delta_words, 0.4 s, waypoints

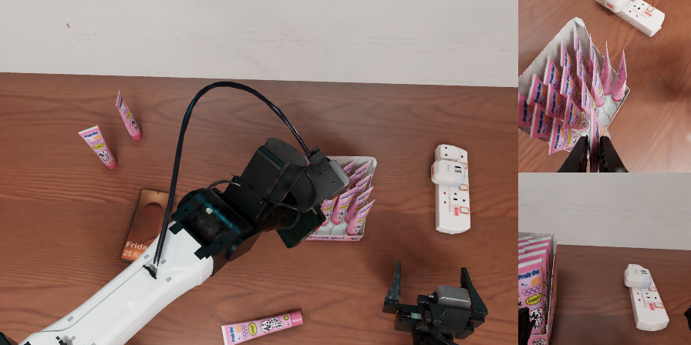R 270 682 157, 16 6 98, 98 -15 -15, 96. L 86 633 260, 61 70 37, 51 1 -86, 6. Camera 878, 0 90 44, 100 0 0

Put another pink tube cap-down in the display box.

R right 0 tipaway 0 L right 39 down 19 away 20 cw 1 tipleft 2 close 6
